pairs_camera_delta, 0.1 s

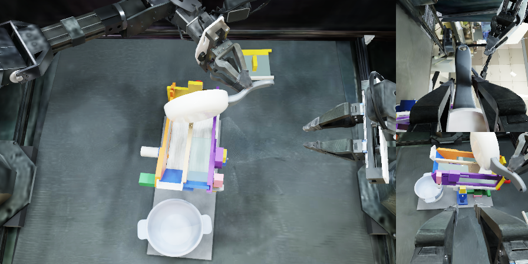R 180 8 594, -86 8 50, 11 -94 34, 20. L 85 -83 679, 68 73 -11, 6 -20 -98, 22. Camera 868, -1 -35 -94

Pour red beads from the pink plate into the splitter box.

R: position x=+0 y=+0 z=+0 rotation rx=+0.0 ry=+0.0 rz=-0.1 grip=+1 | L: position x=-1 y=-5 z=+8 rotation rx=-6.4 ry=+1.3 rz=-0.4 grip=-22
